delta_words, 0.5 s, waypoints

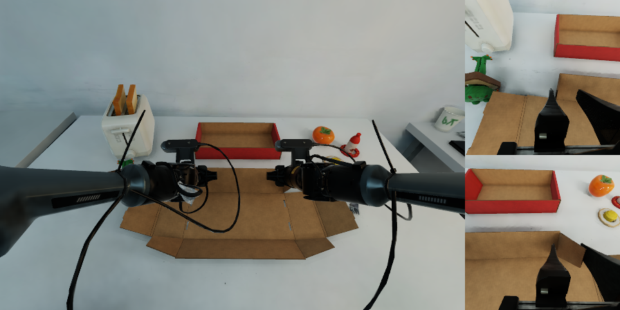R 171 423 376, 7 72 69, 100 -5 -4, 44. L -111 426 371, -10 73 68, 99 3 11, 44. Camera 512, 1 68 73, 100 -2 0

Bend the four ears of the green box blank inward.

R right 28 up 36 near 74 tipnear 8 cw 3 tipleft 12 open 1 L left 26 up 38 near 78 tipnear 7 ccw 3 tipright 11 open 1
